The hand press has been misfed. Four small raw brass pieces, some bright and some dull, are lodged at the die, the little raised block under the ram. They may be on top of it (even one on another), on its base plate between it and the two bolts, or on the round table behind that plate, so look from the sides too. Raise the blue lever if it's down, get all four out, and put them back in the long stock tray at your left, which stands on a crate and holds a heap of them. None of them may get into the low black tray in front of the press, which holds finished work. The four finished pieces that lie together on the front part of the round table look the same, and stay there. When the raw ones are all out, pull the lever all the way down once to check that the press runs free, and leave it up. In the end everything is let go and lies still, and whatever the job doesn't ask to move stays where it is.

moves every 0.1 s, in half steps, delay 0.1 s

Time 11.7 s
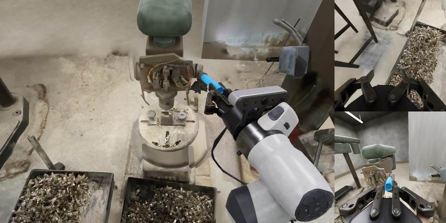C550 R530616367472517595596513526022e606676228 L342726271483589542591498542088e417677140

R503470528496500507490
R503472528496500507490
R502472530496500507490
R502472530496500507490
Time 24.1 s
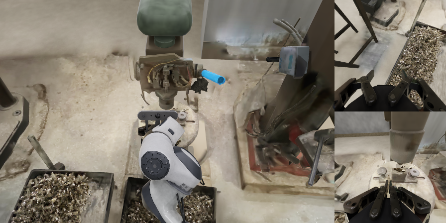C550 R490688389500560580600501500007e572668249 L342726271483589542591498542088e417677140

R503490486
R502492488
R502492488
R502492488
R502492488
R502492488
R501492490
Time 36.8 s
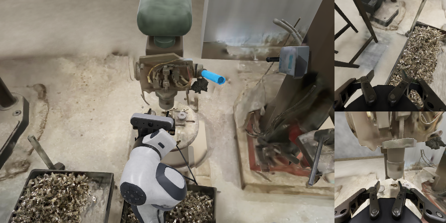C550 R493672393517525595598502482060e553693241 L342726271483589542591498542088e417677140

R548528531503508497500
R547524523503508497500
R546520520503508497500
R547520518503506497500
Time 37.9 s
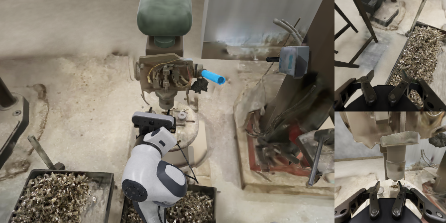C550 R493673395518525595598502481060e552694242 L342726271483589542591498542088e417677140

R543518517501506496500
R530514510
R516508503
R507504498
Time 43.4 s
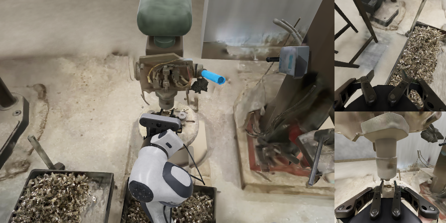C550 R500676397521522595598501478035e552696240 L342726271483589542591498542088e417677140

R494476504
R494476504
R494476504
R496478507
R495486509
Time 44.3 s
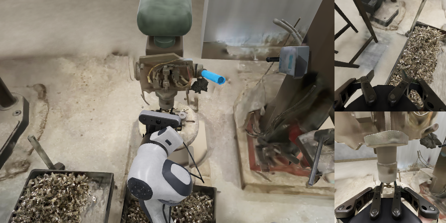C550 R499673396521523595598501478035e552694241 L342726271483589542591498542088e417677140

R498502506
R498502506
R497502503
R497502503
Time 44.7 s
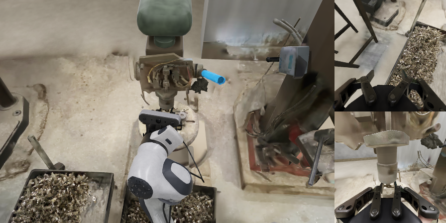C550 R499673397521524595598501478035e552693241 L342726271483589542591498542088e417677140

R497502503
R497502503
R497502503
R497502503
R497502501
R497504501
R497504501
R497504501
hold
R496502492
R495502484
R492498463
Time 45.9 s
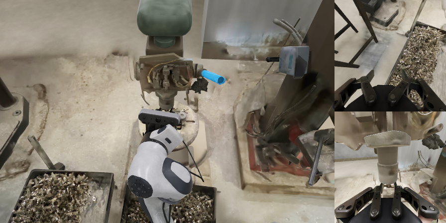C550 R499672397521524595598501479035e553693241 L342726271483589542591498542088e417677140

R489496441
R477498420
R471496405500498500490
R455502415497496501490
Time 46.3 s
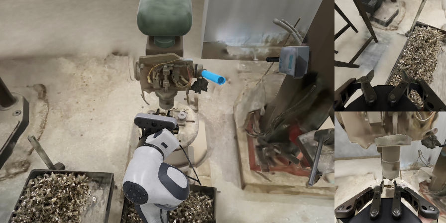C550 R494673389519527594598499480035e555693239 L342726271483589542591498542088e417677140

R445508432495494502490
R421526464489490502490
R398544490482484504490
R373562507475480506490
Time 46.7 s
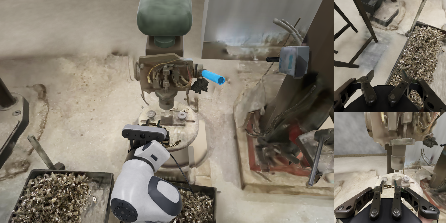C550 R484676380515530594599498485035e556692239 L342726271483589542591498542088e417677140

R361566516468478506490
R356570507465476505490
R356570495463474504490
R361574469461472503490
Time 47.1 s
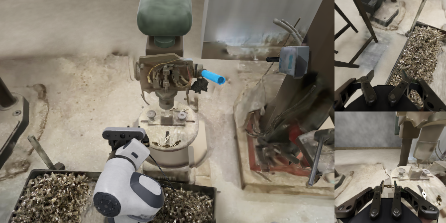C550 R464686382505544590600497496035e552687247 L342726271483589542591498542088e417677140

R368580448460470501490
R379584422460470499490
R390588407461470497490
R401590396461470495490
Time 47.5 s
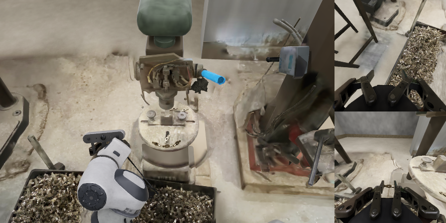C550 R446698374493560580599497511035e550682256 L342726271483589542591498542088e417677140

R406592392461470495490
R408592392462472493490
R410592393462472493490
R411594397462472493490
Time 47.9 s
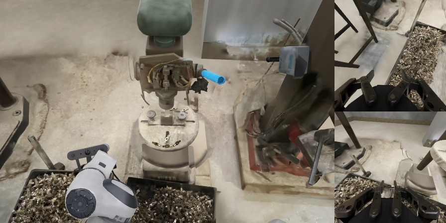C550 R433711358485574566596497526035e550680260 L342726271483589542591498542088e417677140

R412598400464472494490
R424610413468476493490
R436622423472480495490
R455636446480486495490
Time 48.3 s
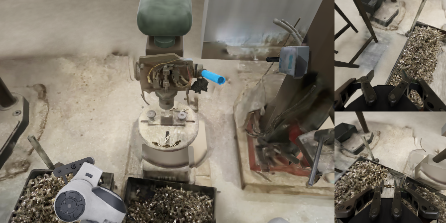C550 R421725344479584550592499539035e547681264 L342726271483589542591498542088e417677140

R470648464488492498490
R480648485
R489650496
R495636502
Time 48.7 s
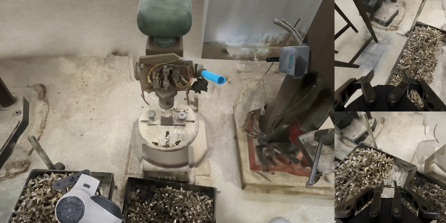C550 R418743339479587544590501543035e544685264 L342726271483589542591498542088e417677140

R497622503
R499600504
R499584502
R499564502
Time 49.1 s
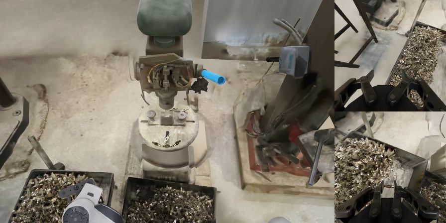C550 R418757340479587544591500543035e542689262 L342726271483589542591498542088e417677140

R499552502
R499538502
R499532502
R499528502
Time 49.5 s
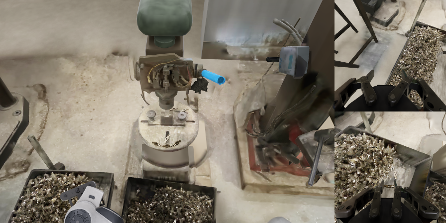C550 R418760340479587544591500542035e541691261 L342726271483589542591498542088e417677140

R499528502
R501526503504500501514
R501518503504500499512
R503508499503500499512
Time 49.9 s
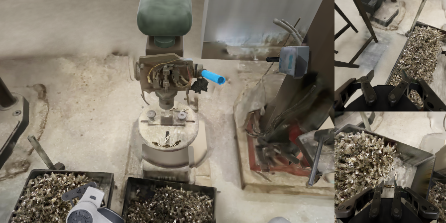C550 R418764340479587545590500543038e541692261 L342726271483589542591498542088e417677140

R501500496500500500508
R501496496
R501494496
R501494496
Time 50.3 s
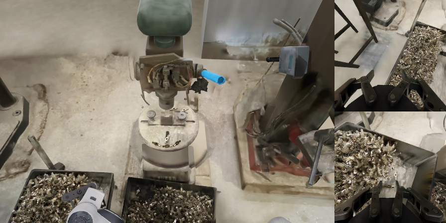C550 R417764340479587545590500543047e540693260 L342726271483589542591498542088e417677140

R501494496
R501494496
R501494496
R503494497
R503496499
R503498499
R504498499
R504500499
R504500499
R504500499
R504500501
R504500501
R504500501
R504500501
R504500499
R504500499
R504500499
R504500499
R504502499
R504502499
R504502499
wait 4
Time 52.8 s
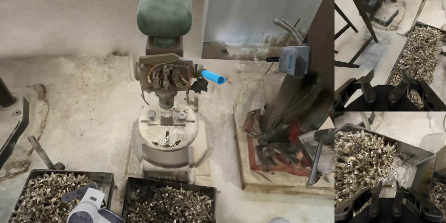C550 R418764340478587545590500543047e541693260 L342726271483589542591498542088e417677140

hold
R501492498
R501484498
R501462498
R499442497
R501412496
R502388494
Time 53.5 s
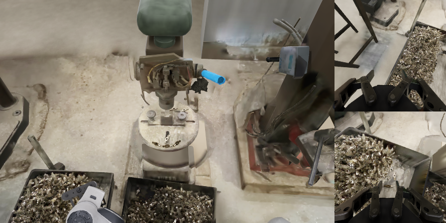C550 R418759341479586546591500542047e542692259 L342726271483589542591498542088e417677140

R520370496500494500483
R540360499500492500483
R575370503502488501483
R605390502502486501500
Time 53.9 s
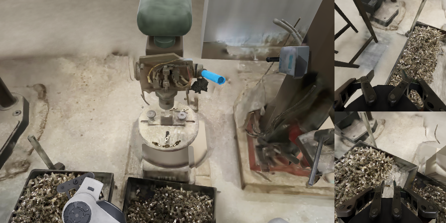C550 R421737341475585547589501545029e548684257 L342726271483589542591498542088e417677140

R634418504502482501500
R645440501502478501500
R652456500502476501500
R651464499502476501500
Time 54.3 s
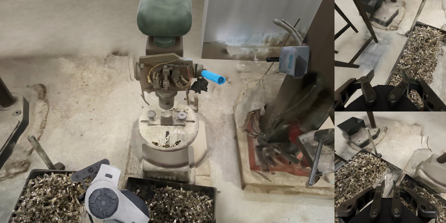C550 R440720343470583547585501553029e565672252 L342726271483589542591498542088e417677140

R646466500501476503500
R642466500504476501500
R638464503506476502500
R633460506508476501500
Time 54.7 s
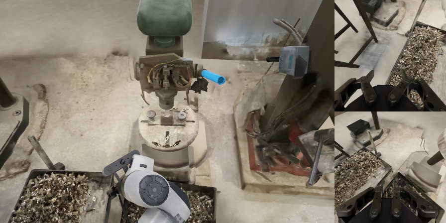C550 R463711344462582543578503562029e587663248 L342726271483589542591498542088e417677140

R631456507510476501500
R633450508512478502500
R639442508513480505500
R645438503516482503500
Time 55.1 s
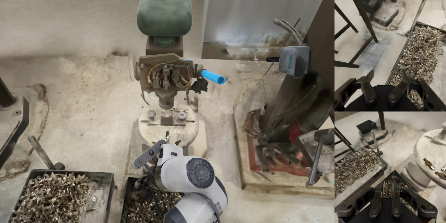C550 R482703346454581537568505573029e605661246 L342726271483589542591498542088e417677140

R649438498514482503500
R649438496514482503500
R644442507512482502500
R637444520513482500500
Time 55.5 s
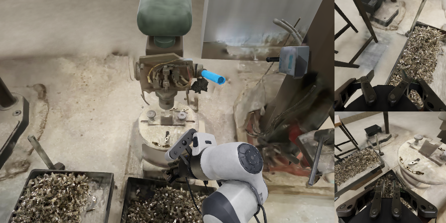C550 R501694348448578535561505579029e619664242 L342726271483589542591498542088e417677140

R620452544511484499500
R606456566510486495500
R586466589509488493500
R570470604508490490500
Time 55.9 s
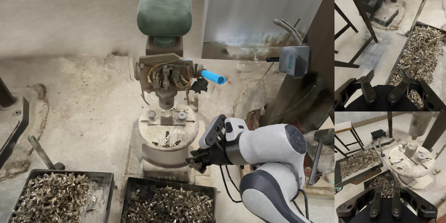C550 R522685356441574532552505585029e628667242 L342726271483589542591498542088e417677140

R549470616506490487500
R535472626503490486500
R525472636501490485500
R522472639501490485500
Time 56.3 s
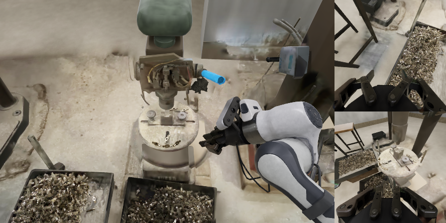C550 R531681371439573530547504588029e627662250 L342726271483589542591498542088e417677140

R521472641501490485500
R523470637501490484500
R513478629503488486500
R503484621503484486500
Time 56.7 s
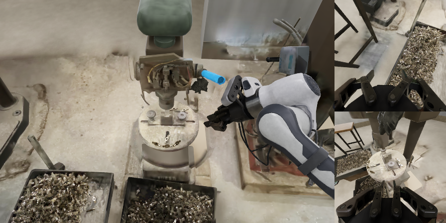C550 R536678390438574526542504591029e623654265 L342726271483589542591498542088e417677140

R481500604502478488500
R464510591503472491500
R447518575503470492500
R440522564502470494500
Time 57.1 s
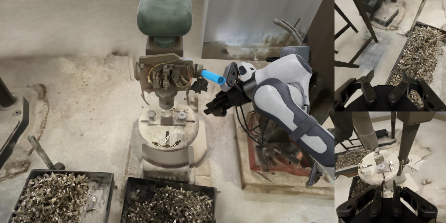C550 R535680402437575519530502595029e618650279 L342726271483589542591498542088e417677140

R439522555501470496500
R440522551503470497500
R444520546503472497500
R447518543503474499500
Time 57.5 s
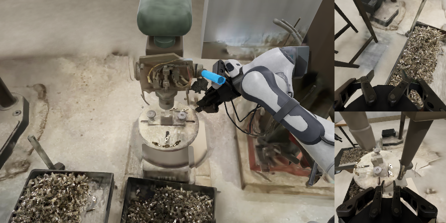C550 R527685408434575509516501599029e613648290 L342726271483589542591498542088e417677140

R452512534503476499500
R457510527503478499500
R466504520501484498500
R473500516501488498500
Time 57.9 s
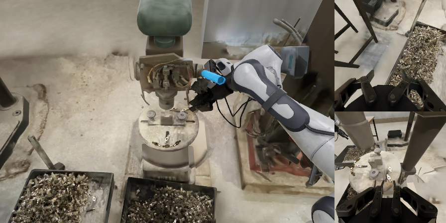C550 R522687411432573502505501600029e609648297 L342726271483589542591498542088e417677140

R481496512501492496500
R486496510501496496500
R489496509
R489496509
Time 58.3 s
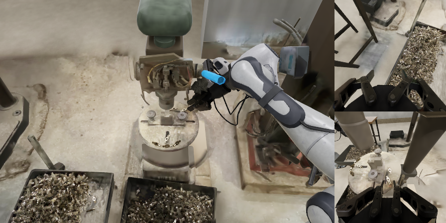C550 R521687412432573501502501600029e607649299 L342726271483589542591498542088e417677140

R489498509
R489498509
R489498509
R489498509
R489498509
R490498509
R493500508
R496502505
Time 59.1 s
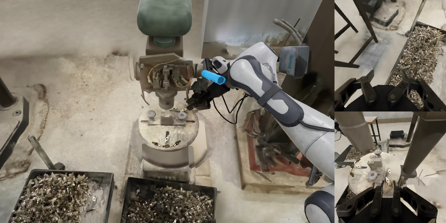C550 R520687413432574500501501600029e606649300 L342726271483589542591498542088e417677140

hold
hold
hold
hold
hold
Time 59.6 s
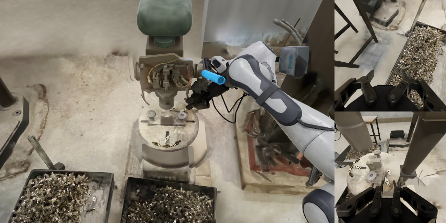C550 R519687413432574500501501600029e606649301 L342726271483589542591498542088e417677140

hold
R504502501
R506502502
R506502502
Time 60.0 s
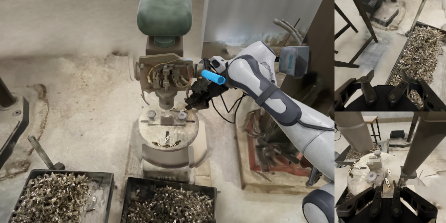C550 R519687413432574500501500600029e606649301 L342726271483589542591498542088e417677140

R504502501
hold
hold
hold
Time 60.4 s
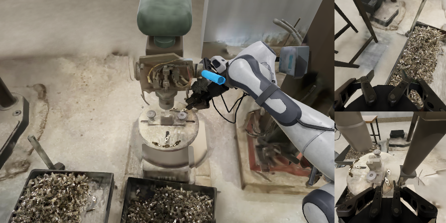C550 R519687413433574501501500600029e606649301 L342726271483589542591498542088e417677140

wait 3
R496506501
R489512501
R487516500
R485518501
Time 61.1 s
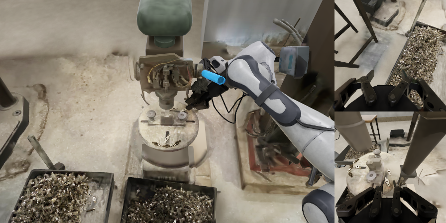C550 R519688413433575500501501600029e605649301 L342726271483589542591498542088e417677140

R486518504
R486518504
R486518504
R486518504
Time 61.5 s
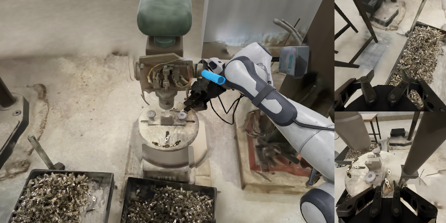C550 R518690413434575499501502600029e605649302 L342726271483589542591498542088e417677140

R489518502
R493518502
R496520501
R496520499
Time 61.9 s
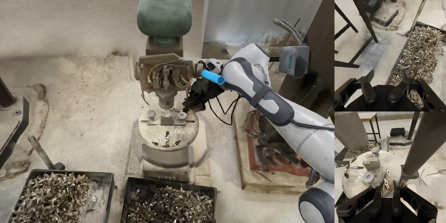C550 R517691413434575499501502600029e604649303 L342726271483589542591498542088e417677140

R496520499
R496520499
R496520499503500503470
R496520499503500503470
R498520495501500503471
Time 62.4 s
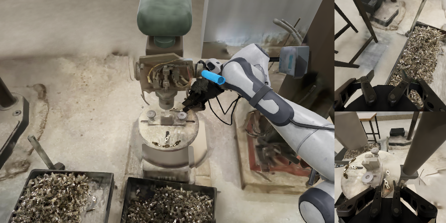C550 R516691414434575501502501600013e604649303 L342726271483589542591498542088e417677140

R497520490501498503487
R499520491501498503493
R499520491501498503493
R499520491501498503493
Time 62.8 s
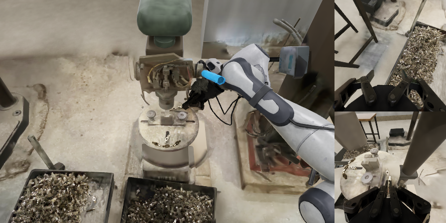C550 R516691414434575501502501600007e604649302 L342726271483589542591498542088e417677140

R499520491
R499520491
R499520491
R499520491
R501516492
R505512491
R511502491
R518494491
R524484491
R531476490
R532474488
R528470486
R522474486
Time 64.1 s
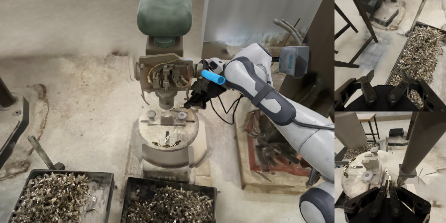C550 R519690414434575501503501600007e605649302 L342726271483589542591498542088e417677140

R515478488
R512484489
R512486489
R512486489
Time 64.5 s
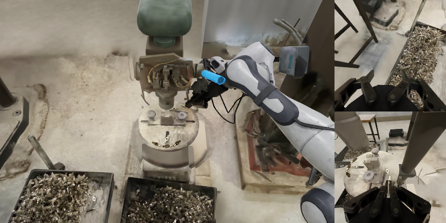C550 R519689414433575501503501600007e605649302 L342726271483589542591498542088e417677140

R512486489
R512486489
R512486489
R511488491
R507492492
R504496495
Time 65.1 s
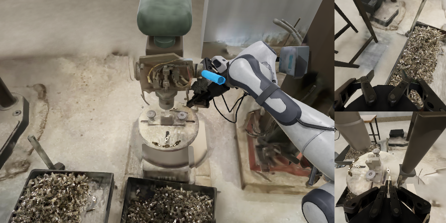C550 R521687413433574501502501600007e606649301 L342726271483589542591498542088e417677140

R499502496
R499504497
R499504497
R499504497
R499504497
R499504497
R499504497
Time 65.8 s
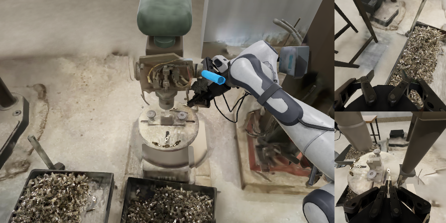C550 R521687413433574501502501600007e606649301 L342726271483589542591498542088e417677140

R499504497
R499504497
R499504497
R499504497
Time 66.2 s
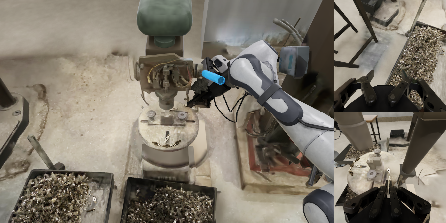C550 R521687413433574500501500600007e606649301 L342726271483589542591498542088e417677140

hold
hold
hold
hold
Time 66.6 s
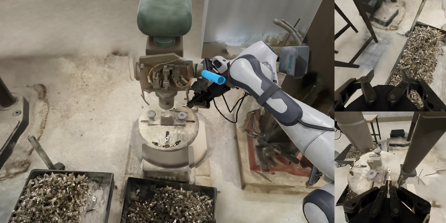C550 R521687413433574500501501600007e606649301 L342726271483589542591498542088e417677140

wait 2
R503494499500504500493
R503492497501506503493
R508486490501514504493
R510480482502522505493
R514474471502528507493
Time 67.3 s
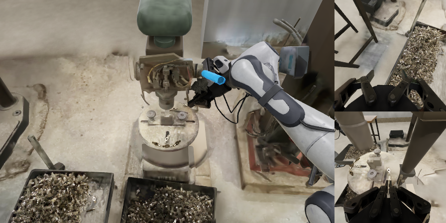C550 R522686413432573504504499600007e608649297 L342726271483589542591498542088e417677140

R515470463501532509493
R517468457499534510493
R519470458499536510493
R521470458499536510493
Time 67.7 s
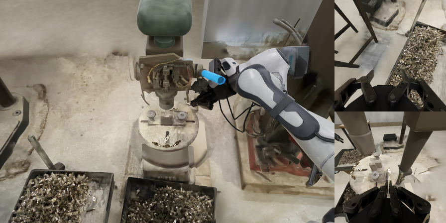C550 R524681409430570515519498598007e614649288 L342726271483589542591498542088e417677140

R521472463499536508493
R522474465499536508493
R524474468501538509493
R524474468501538509493
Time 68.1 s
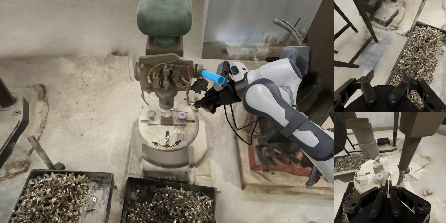C550 R527676404430566527534498594007e620650277 L342726271483589542591498542088e417677140

R526472469501538509493
R526472467499538508493
R526472467499538508493
R516476461499538508493
